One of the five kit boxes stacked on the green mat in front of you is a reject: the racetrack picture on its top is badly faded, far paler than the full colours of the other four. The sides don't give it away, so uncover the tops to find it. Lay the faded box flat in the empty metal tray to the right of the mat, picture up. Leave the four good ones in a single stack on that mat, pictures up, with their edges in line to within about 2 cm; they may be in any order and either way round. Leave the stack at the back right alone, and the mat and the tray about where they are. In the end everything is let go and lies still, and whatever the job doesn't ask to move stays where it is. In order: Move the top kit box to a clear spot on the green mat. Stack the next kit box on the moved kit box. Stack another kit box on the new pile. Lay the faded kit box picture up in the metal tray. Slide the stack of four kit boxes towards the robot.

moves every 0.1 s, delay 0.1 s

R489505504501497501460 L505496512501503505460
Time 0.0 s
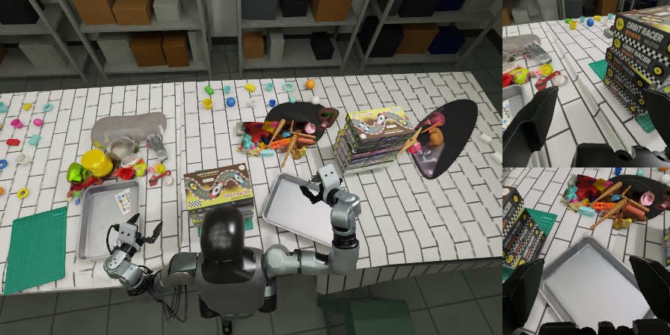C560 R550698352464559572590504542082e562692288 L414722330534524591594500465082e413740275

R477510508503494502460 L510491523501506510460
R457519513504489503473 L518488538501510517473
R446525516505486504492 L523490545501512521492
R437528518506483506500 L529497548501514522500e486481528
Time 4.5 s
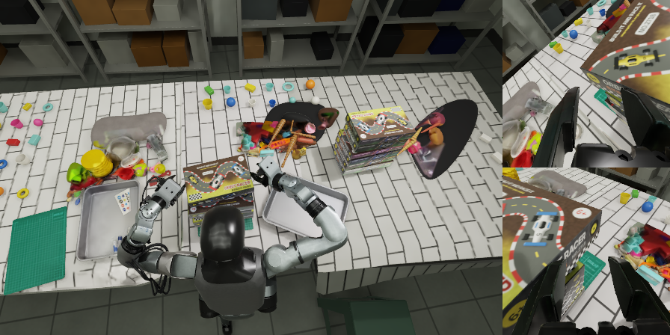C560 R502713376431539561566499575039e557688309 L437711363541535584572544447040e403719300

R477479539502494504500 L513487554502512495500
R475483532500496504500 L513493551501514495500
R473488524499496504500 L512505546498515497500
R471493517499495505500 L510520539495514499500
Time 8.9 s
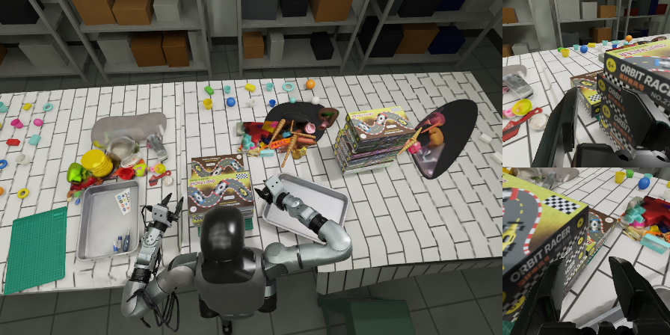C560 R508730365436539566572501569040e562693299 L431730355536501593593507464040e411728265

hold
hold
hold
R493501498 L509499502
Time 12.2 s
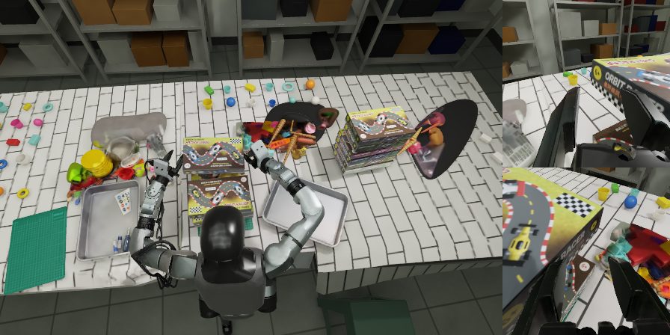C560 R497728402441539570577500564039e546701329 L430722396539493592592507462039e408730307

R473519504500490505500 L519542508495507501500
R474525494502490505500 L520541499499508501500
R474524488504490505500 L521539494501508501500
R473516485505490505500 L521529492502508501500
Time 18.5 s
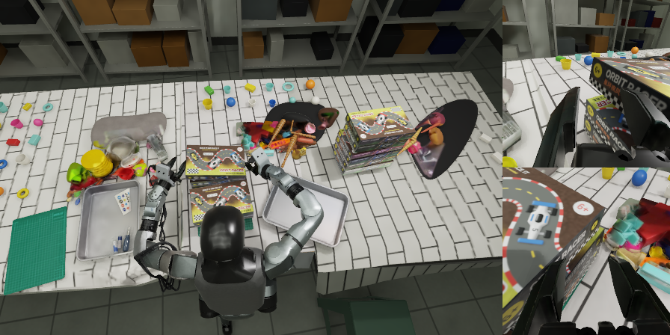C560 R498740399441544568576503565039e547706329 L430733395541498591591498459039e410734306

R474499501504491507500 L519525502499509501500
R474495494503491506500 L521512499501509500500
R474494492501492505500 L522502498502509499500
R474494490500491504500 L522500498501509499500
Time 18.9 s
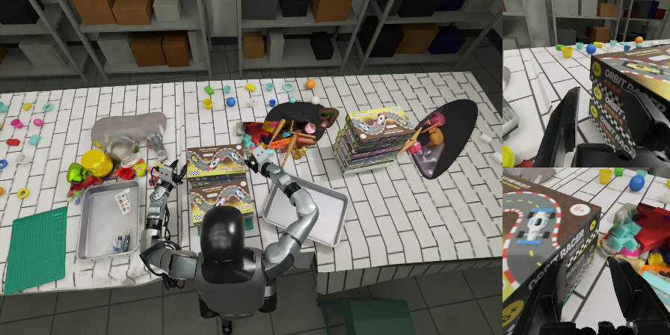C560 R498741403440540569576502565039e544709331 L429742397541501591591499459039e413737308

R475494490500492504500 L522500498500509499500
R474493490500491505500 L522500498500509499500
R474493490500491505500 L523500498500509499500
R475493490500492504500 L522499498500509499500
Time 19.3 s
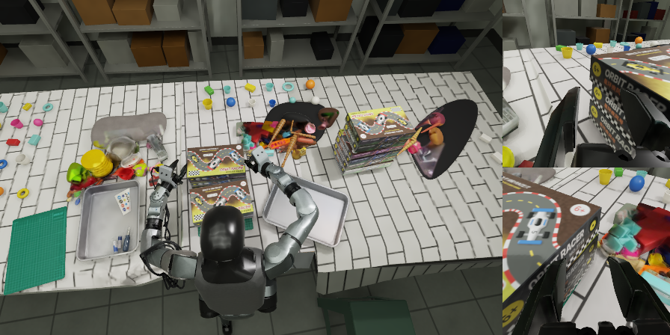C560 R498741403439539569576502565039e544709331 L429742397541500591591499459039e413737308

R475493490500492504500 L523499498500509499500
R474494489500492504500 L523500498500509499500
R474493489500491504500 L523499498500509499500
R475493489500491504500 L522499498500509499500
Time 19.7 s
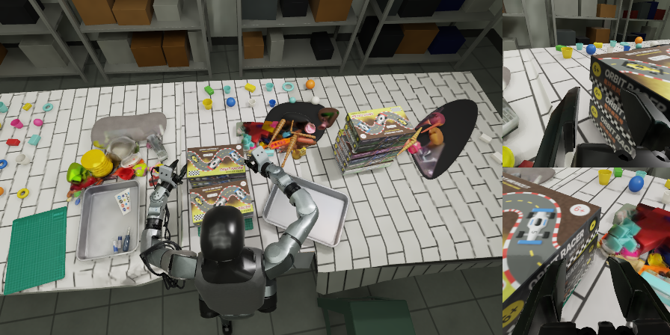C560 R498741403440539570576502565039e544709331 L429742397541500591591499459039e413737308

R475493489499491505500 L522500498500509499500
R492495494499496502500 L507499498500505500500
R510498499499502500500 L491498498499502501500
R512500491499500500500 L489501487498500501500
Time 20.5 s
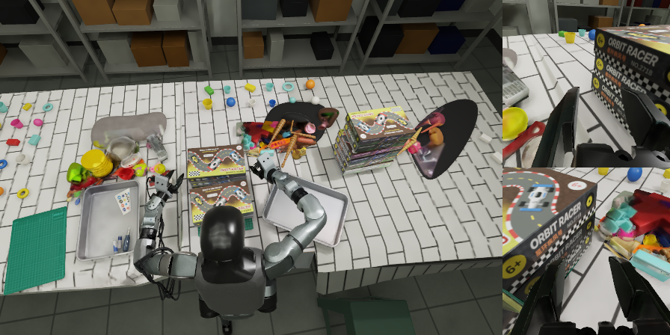C560 R505744395440542568576502565040e552708325 L425748385539508592592498461040e409737296

R504507447502493501500 L516490443507492498500e506500439
R501506446502493502500 L518489444509493499500e515504441
R501506449502493502500 L516491446510494501500
R499505458502494502500 L515495456511500501500
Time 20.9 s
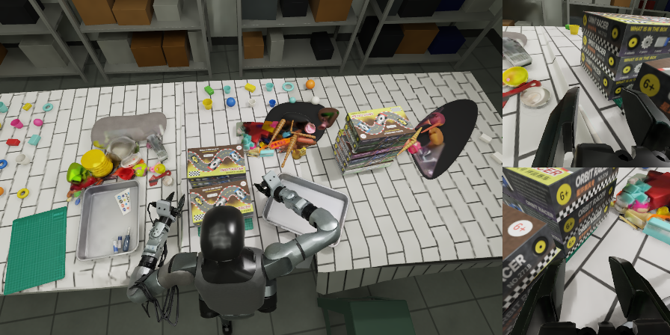C560 R509749377436542565572502569040e560706314 L428751363529506596596496471040e410736275

R497503465502495501500 L516499465512504500500
R496500480502497501500 L512500481508505500500
R498499491 L508503491503503500500
L505501498
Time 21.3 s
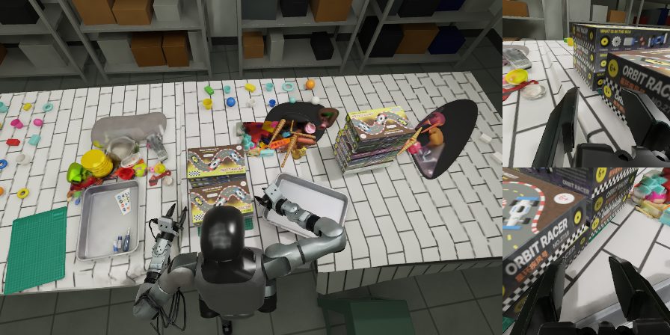C560 R508750366433540563569501573040e562704308 L431750353530495595595499470040e416737264

L503502498
L503502499
L503502499
L502502499
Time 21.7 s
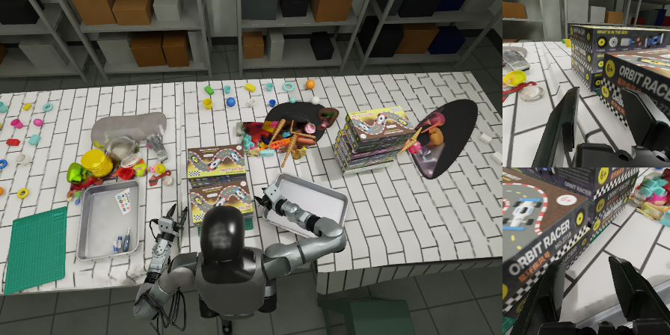C560 R508750366433539563569501573040e562704308 L431750352531495595595499469040e416737264

hold
hold
hold
R492500499 L509500501
R483500497 L517500503
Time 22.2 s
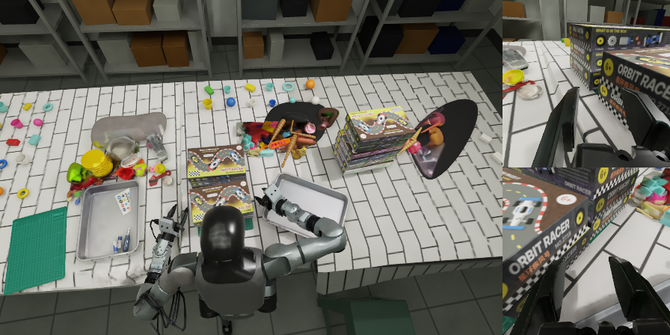C560 R508750366433539563569501573040e562704308 L432751352531495595595499469040e416737264

R474496491500495502500 L523497502501503501500
R470492486500491505500 L525496500501507501500
R479489490501493504500 L518494499501506501500
R481486491501493504500 L516490499501506500500
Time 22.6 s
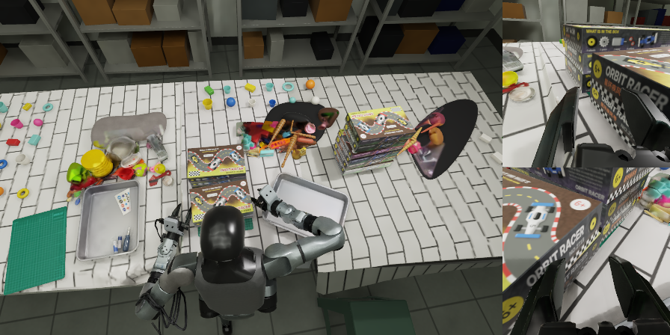C560 R504750365433539563569502573040e562705310 L436750353530495595595500470040e417738264

R481480490501492505500 L515485498502507500500
R481476491500492506500 L513479498502507500500
R479479490500492506500 L512483498502507499500
R480485490500492506500 L512489499501506499500
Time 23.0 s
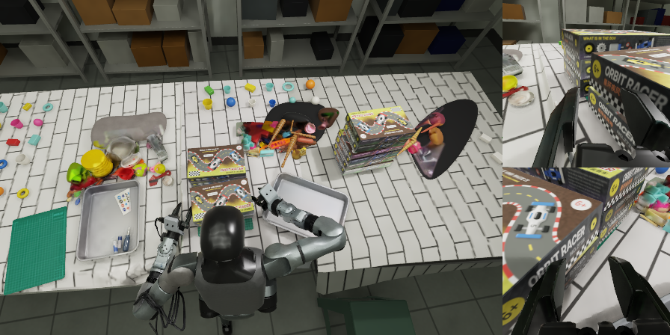C560 R504747365434540563569499572039e562703309 L437747353531495595595500469040e416737264

R481489490500492506500 L512493499502506499500
R481490491500492506500 L513494498502506500500
R480490491500492506500 L512495498502506500500
R481490491500492506500 L512495498501506500500
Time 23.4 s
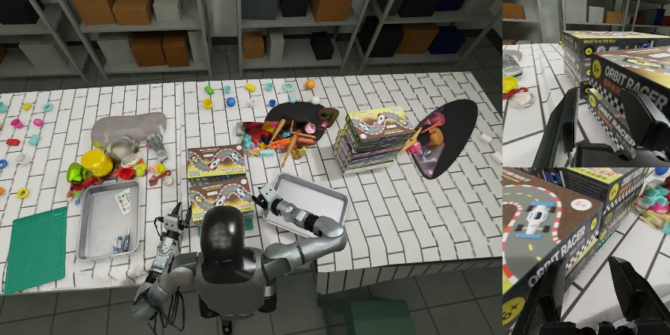C560 R504746365434540563569499572039e562702308 L437746353531495595595499469040e415736264

R481490491500492506500 L512495498502506500500
R481490491500492506500 L512495498502506500500
R483481487501495506500 L514485499502508500500
R486472483501497506500 L514476500503511500500
R485458482504499507500 L515461504505513500500
R484450484505499507500 L513453506507514500500
R482452492506498506500 L512453511507512501500
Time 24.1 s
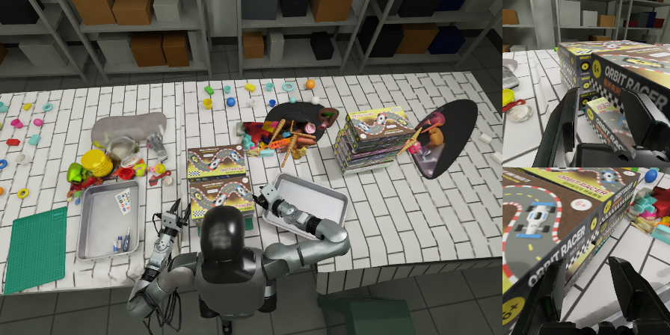C560 R505738363437537568573497569039e562698304 L437739354536493593593502464040e412732266

R480457497505497506500 L510458513507511501500
R477469507503495505500 L507468520505509501500
R475475513502494505500 L506475524504508500500
R472484528500492505500 L503485535502507500500
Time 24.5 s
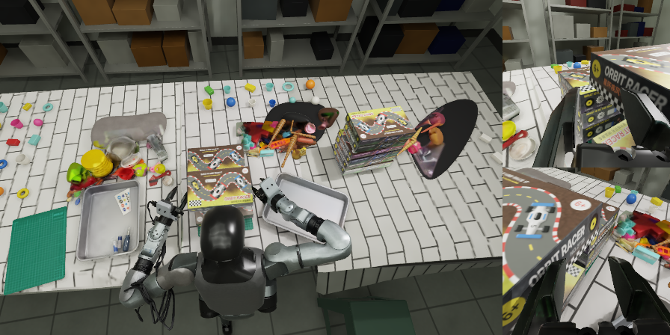C560 R505725366441532574577493564039e561694302 L436726361541487590591505460039e407729274

R470489539499492505500 L502493543500507499500
R467492547496491504500 L501503551496507499500e498508553
R466491550495491504500 L501510552492507499500e504509554
R467490547495491505500 L505514549489507499500
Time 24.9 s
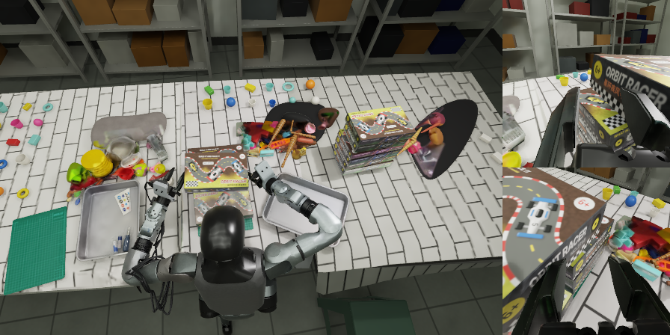C560 R501726380441534573576495564039e559699314 L433721377540483590592505461039e405730289

R469490544495491505500 L508516544489507500500
R472490532497491505500 L512517532491508500500
R473489521499490505500 L515516521494508500500
R474494506501490506500 L516519509496508500500
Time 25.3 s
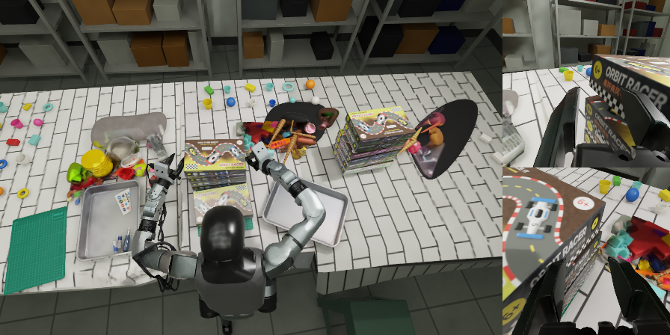C560 R499729400441542569576501565039e548702328 L430725395539492592592499461039e409732305

R473498498502491506500 L516518502499507500500
R473495492503491506500 L516507498501507500500
R473494491501491504500 L517500498502508500500
R473494489500490503500 L517500498500508500500
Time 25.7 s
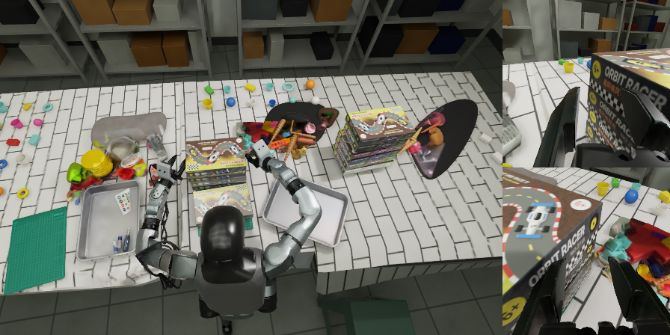C560 R499731403440539569576501565039e546704330 L430731397539494592592498461039e410734307

R473494489500491503500 L517499497500508499500
R473494489500491504500 L517499497499507499500
R473494489500491504500 L517499497499507499500
R473494489500490504500 L517499497499507500500
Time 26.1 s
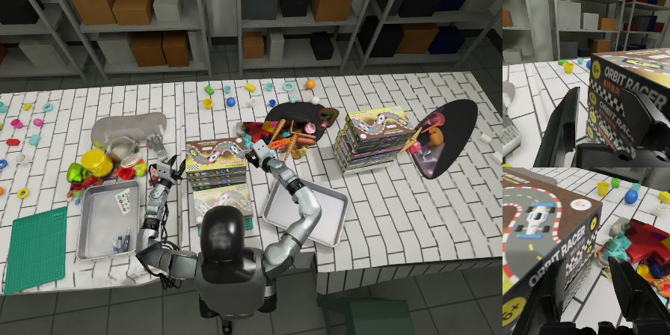C560 R499731403440539570576501565039e546704330 L430731397539493592592499461039e410734307

R473494489500490504500 L517499497500508499500
R473494489500490504500 L517499497500508499500
R492496492500496501460 L504499495499504500462
R511498495499501499460 L491498493498500501462
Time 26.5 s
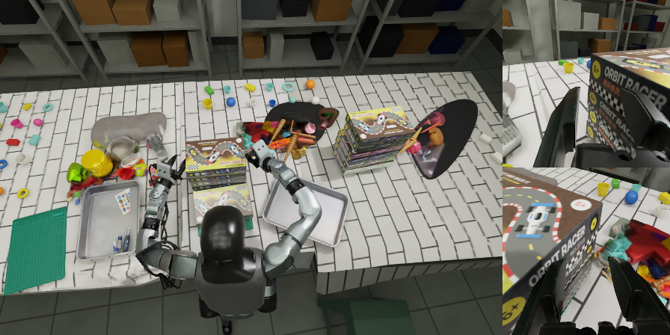C560 R498730402439539569575501566032e546704330 L431731396540494591592499460032e410734307

R515504493499502497475 L486502487499502506477
R517508494498502496495 L485495484505505510500
R509512485497497495500 L492497475508515516500
R510515481497495493500 L493502469509519522500
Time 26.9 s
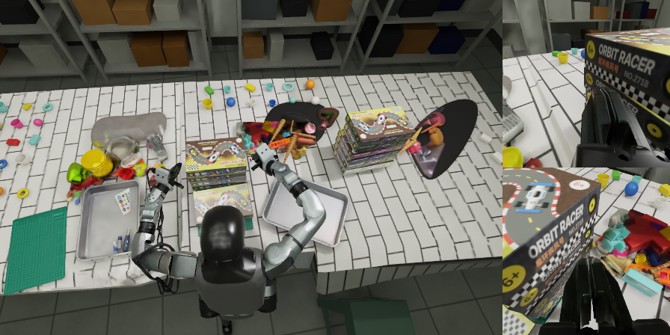C560 R502733399440543568575500566000e549703327 L429736391547500588588505453000e408733303

R508521473497495491500 L498506465510522526500
R505524469497495491500 L503508463511523527500
R499526465496494491500 L508512463511524528500
R496527465496494490500 L511514464511524528500
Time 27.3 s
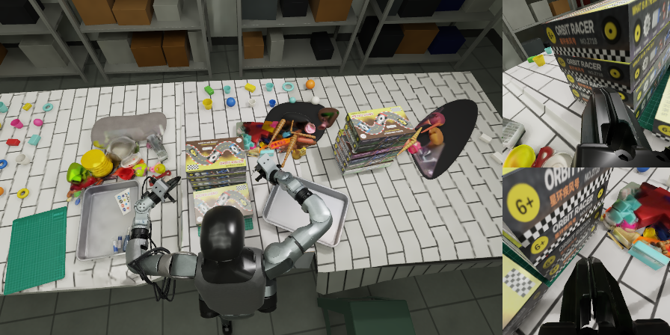C560 R506742389442553562572497570000e554703323 L429742377569510572566533432000e406731298

R495526465496494490500 L511517465510524528500e501504495
R496527466496495490500 L510519466510524528500e501503496
R497523471497496492500 L508519468509523529500
R497520475498496493500 L508519468508523530500
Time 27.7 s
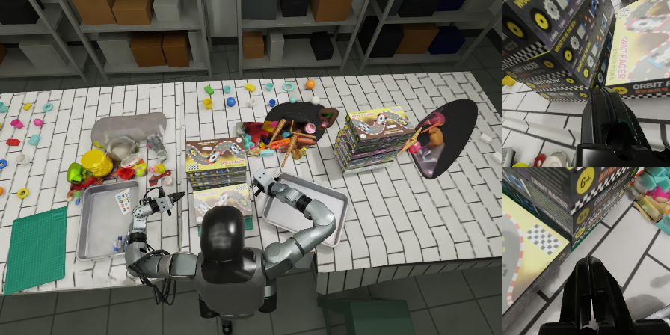C560 R505752377445563555567494574000e556703320 L433750364582528550528556422000e406732295

R498516481498497494500 L510519469507522529500
R498514484499498494500 L514518470507522528500
R497512487499499495500 L513516477508518524500
R496511488499498496500 L512513483508515520500
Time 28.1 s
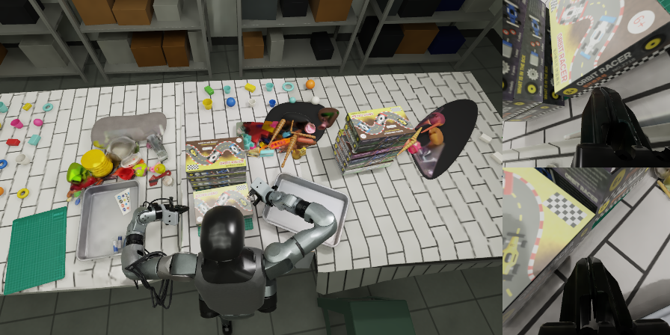C560 R504758370448568552564491576000e556704319 L437759352579553530486564424000e405729293

R497507493499498497500 L506506493506509512500
R498503497 L502499500504504506500e501503499
L498495504503500501500e501503500
R498499501 L498493506503499500500
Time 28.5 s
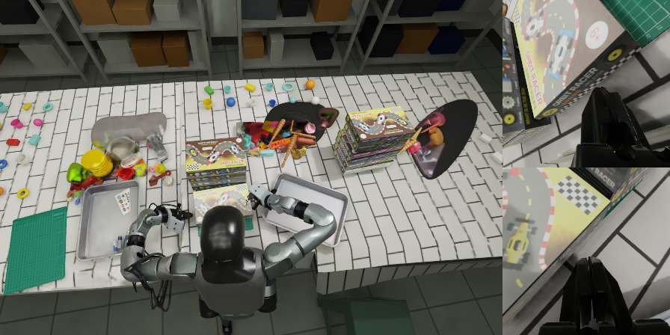C560 R503760367449570550563491577000e556704319 L440763347575562524469564430000e404728291

R498499501 L497494505
R498499501 L497494505
L498495504
L499497503
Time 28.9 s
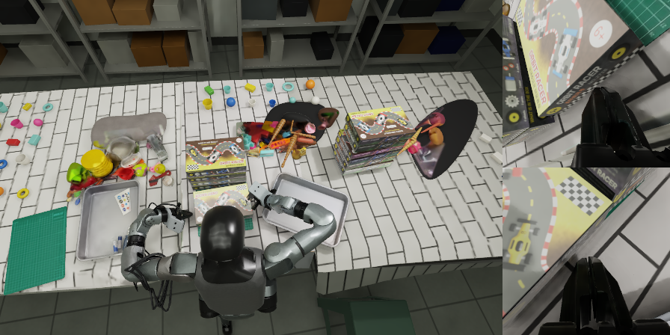C560 R503760367449570549562491578000e556704320 L439762348574562525468565431000e404729291

L500498502
L500498501
hold
hold
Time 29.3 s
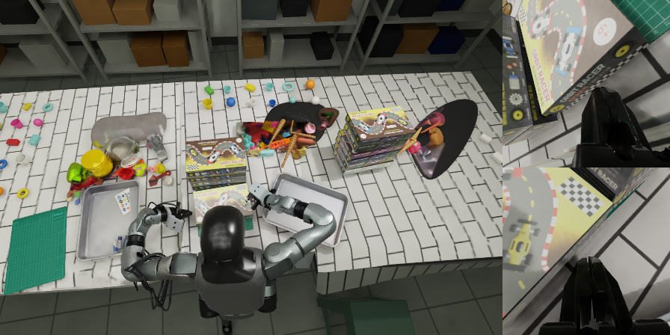C560 R503760367449570549562490578000e556704320 L439761349574562526469566431000e404729292

hold
hold
R493499499 L507500502
R486499499 L514500505
R476496491498497504500 L518496505501501498500
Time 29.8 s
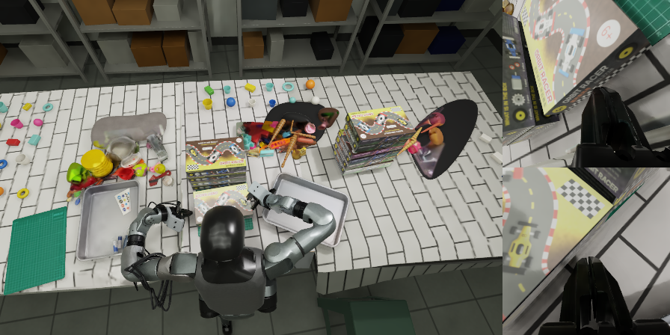C560 R502760367449570550562489578000e556704320 L440760350574561526470566432000e404729292

R469493484496494508500 L519493503503502496500
R474489485497494508500 L514490501503502495500
R475486487497493508500 L513487501504503495500
R475481486497492509500 L511482500504503495500
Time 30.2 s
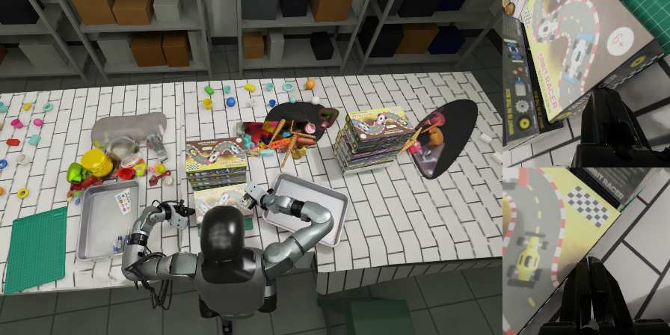C560 R500760367452571551563488577000e555705322 L443760351574562526470565431000e404729292

R475477487497492509500 L510476500504503495500
R475481486497492508500 L510480500504503495500
R476488486497492508500 L511485501504503495500
R476492486497493508500 L511489501504502495500
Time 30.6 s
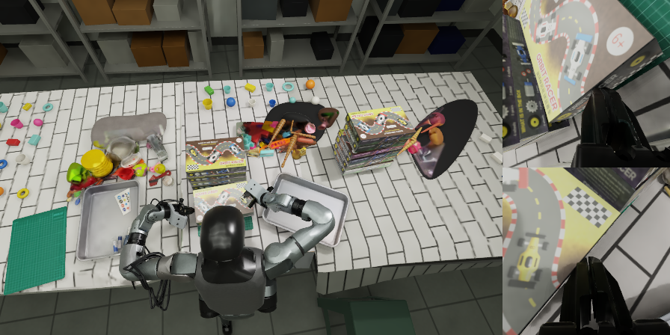C560 R500756368451570552563487577000e555703321 L443757350574562526469565431000e404726292

R476492486497493508500 L510490501505502495500
R476492486497493508500 L510490501505502495500
R476492486497492508500 L510489502505503494500
R476492487497492508500 L510490502505503495500
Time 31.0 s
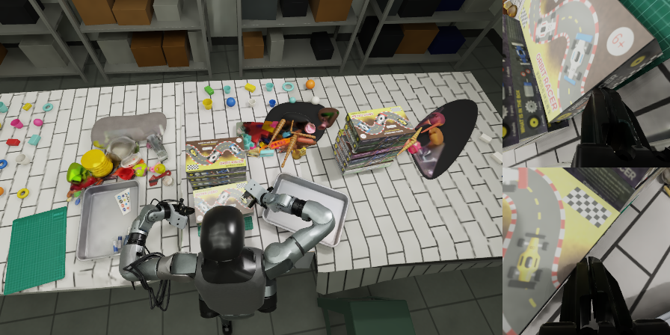C560 R500756368451570552563487576000e555703321 L443757350573563526469565430000e404726292

R476492486497492508500 L510490502505503495500
R476493486497492508500 L510491501504502494500
R476493486497492508500 L510491501504502494500
R482487480497497508500 L513485502504507495500
R488482474498502508500 L515481503505512495500
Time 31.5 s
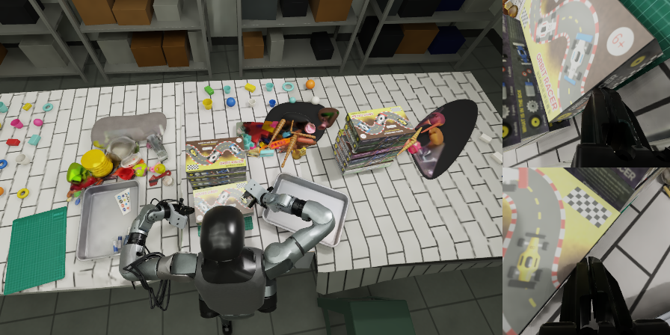C560 R500755367452570552564487576000e555702320 L443756351574562526469565431000e404726293

R496477468497506508500 L522476504504517495500
R501476465497508508500 L526477503503518494500
R511476467496507508500 L538477501500517494500
R517478470496505508500 L547480499499515495500
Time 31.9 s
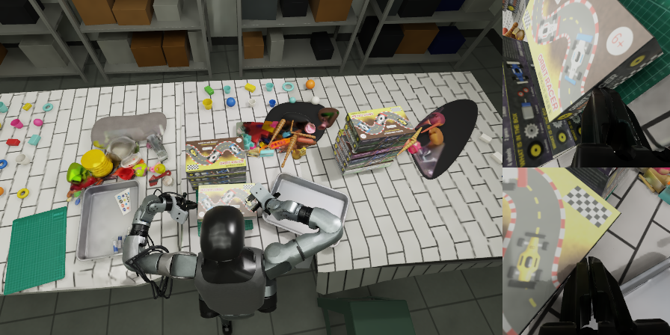C560 R508749361460569560575487565000e559697311 L448749353577561515459567439000e405726300

R526482480496499508500 L559483498497510496500
R531486487495495508500 L566487497497507496500
R534490496496491507500 L571490499498504497500
R535492502497490508500 L572492501499502497500
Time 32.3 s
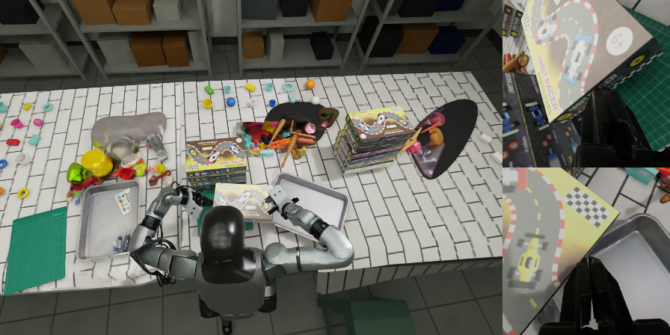C560 R525744356466571562581489557000e561691294 L466744353579561505453565440000e409728309

R536495504498490508500 L572493503500502497500
R537494505500491508500 L572494504501503497500
R537495503501493507500 L572494505503506497500
R538496501502495507500 L572495506504508497500e552507538
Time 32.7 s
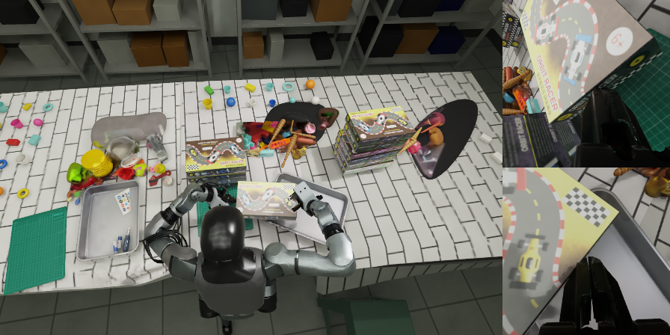C560 R547743357467572561582490556000e560689288 L488743355578562503453563439000e419730322

R538498495502498507500 L572496506504511497500e557504533
R538500491502500507500 L572497505505513497500
R534508486502502507500 L570502502506516497500
R532514483503504507500 L569507499506517496500
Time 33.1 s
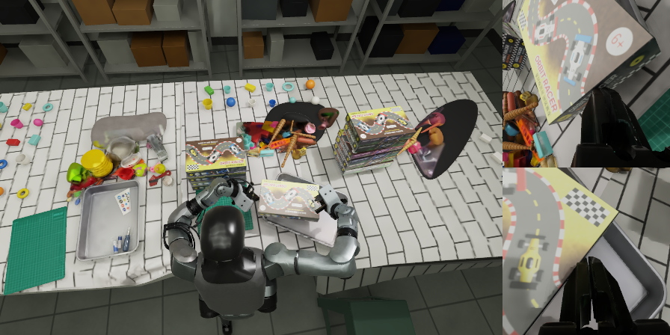C560 R570743354474571565587488548000e561690288 L510745357578562495447563443000e437732332

R523522482503503507500 L561514494505517495500
R517527483502502507500 L555517489505516494500
R505528487502499507500 L543515486504513494500
R498525491502497507500 L536510484504511493500
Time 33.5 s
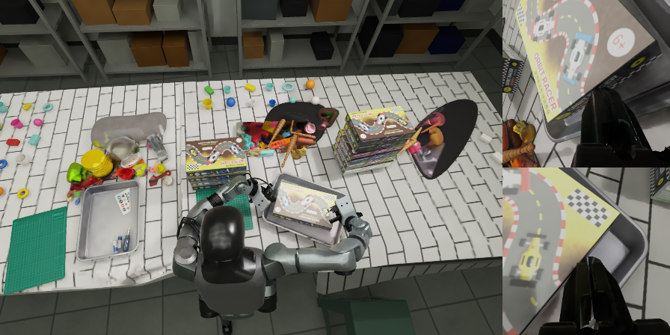C560 R584751346482570569592488536000e562692291 L526754358577563486440563450000e453730334

R490521496502495506500 L527506484504509493500
R487520499501494506500 L524504484505509493500
R484513501501493505500 L522496483505508493500
R484506501501493505500 L521493482504508495500
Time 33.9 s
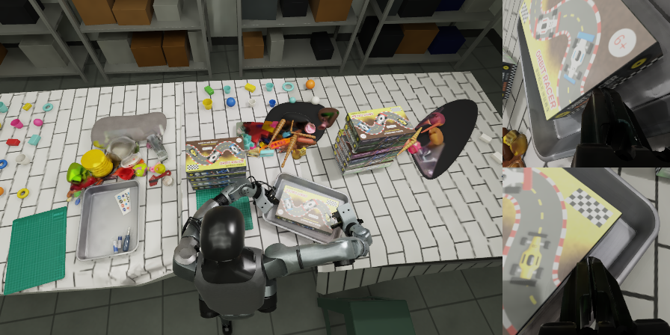C560 R586759344482570570593490534000e563697296 L529760359578561485440565452000e458730333

R496499497500497502500 L508496489503506500500
R511496492499501500500 L495498497502503503500
R511489493 L493489497502504502500
R513480494499501498500 L494480497501503501500
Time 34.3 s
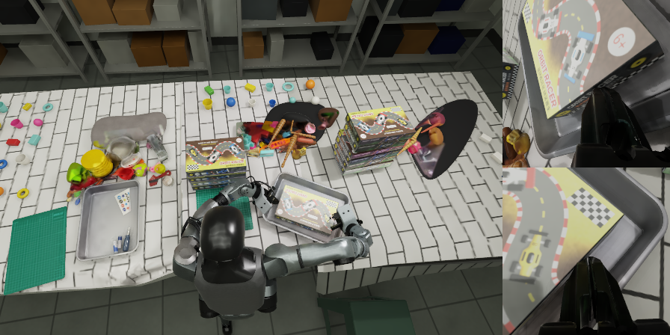C560 R586759344479569569593492537000e563697297 L528760359577562486440565454000e457730334

R516470493499503497500 L495469499
R514467490498503498500 L496460500502502500500
R510480491497503499500 L500470498502503500500
R507493492497503500500 L503484496501503500500
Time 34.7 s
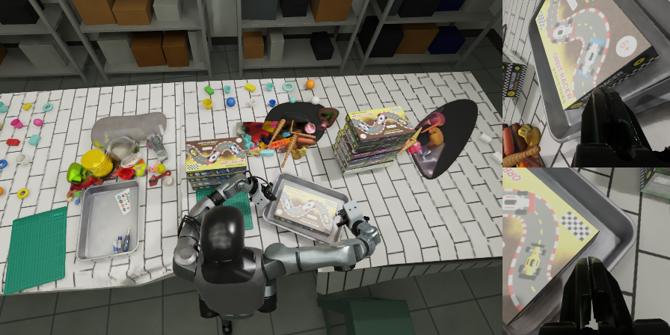C560 R589748344480568571593490536000e562694293 L525751360577562485439565455000e454728335

R505501493498502500500 L504494497
R506500494 L504495497
R507500494499503499500 L504495497502502500500
R507500494499503499500 L505494496503502500500
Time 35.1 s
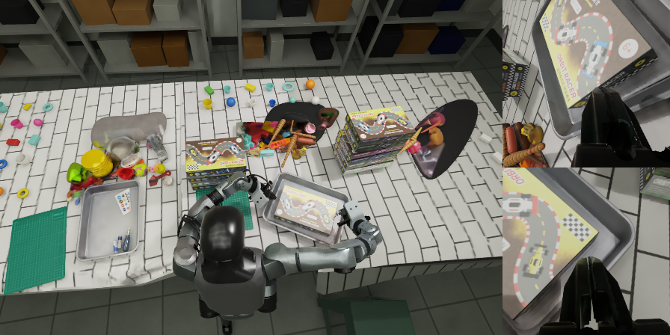C560 R588747343480569569593491536000e562693292 L524750360577562484439564454000e453727335

R506500495 L504496498
R505500497 L502498499
R503499498
R502499499
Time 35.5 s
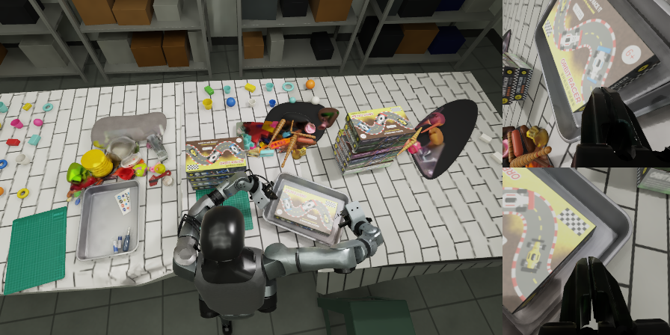C560 R590748342481570569593491534000e562693292 L525748359577562484438565456000e454727336

hold
hold
hold
R487497508496500502500 L489501500497496498540
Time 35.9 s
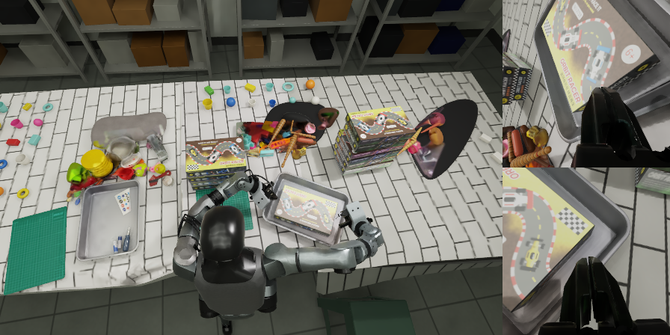C560 R590747341482570569593490534000e562692291 L525748359577562484438565457000e453727335

R475494516493500503500 L478502501494491497540
R455491527488499506500 L462501499490484495530
R443489534485498507500 L455497498488480492510
R436487540483498508500 L448496497487476491500
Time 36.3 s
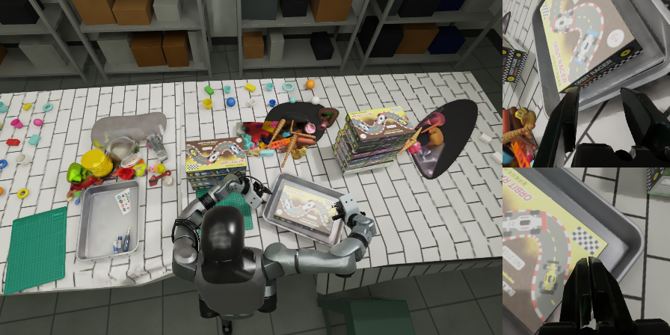C560 R581745348478574564594499533000e561691291 L515751360579560491446562443040e443732333

R436486542483499509500 L446495497486475490500
R437487544484500510500 L444495497486474490500
R441487544486502511500 L444495498486474490500
R444489544489504512500 L443495500487474490500e469510458
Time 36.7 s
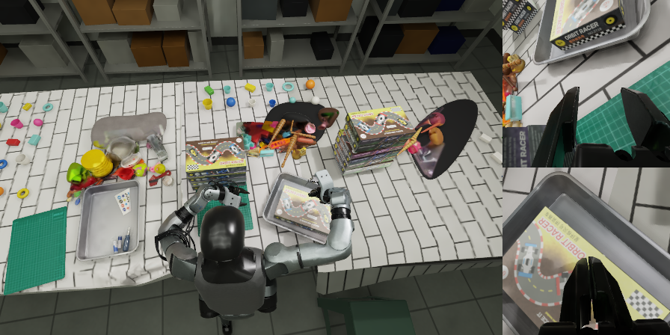C560 R558743365465581547592520534000e561694303 L494752360584553507473553419040e425738322

R445489543492506512500 L442496501487473491500e475507458
R443489541496507512500 L438496503487472491500
R438487540498507514500 L435496503487472492500
R434488539501508515500 L435496504487473491500
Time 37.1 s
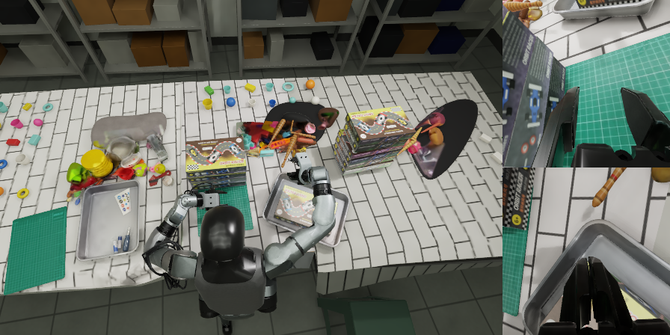C560 R537742381456580541590536526000e553699322 L472754361583549526507538408040e414739307

R433487539503509515500 L435497505487474491500
R434492537507509517500 L434498510486473492500
R434496537510508518500 L433500512485472492500
R445505531514506519500 L437503520485472492500
